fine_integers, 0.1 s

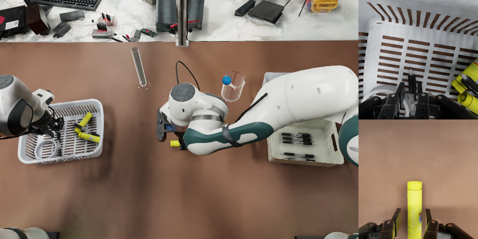R 397 4 33, 0 0 -100, 100 2 0, 41. L 428 539 38, 0 1 -100, 34 -94 -1, 23. Camera 8 -1 937, 48 2 -88, 2 -100 -2
39705,372,3292,-21999,-22413,72,4082,42771,53907,3832,-30825,-5402,37,2328

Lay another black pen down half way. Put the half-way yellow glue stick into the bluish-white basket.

39759,425,2046,-22036,-22403,54,3983,42754,53950,2368,-30870,-5409,6,2375
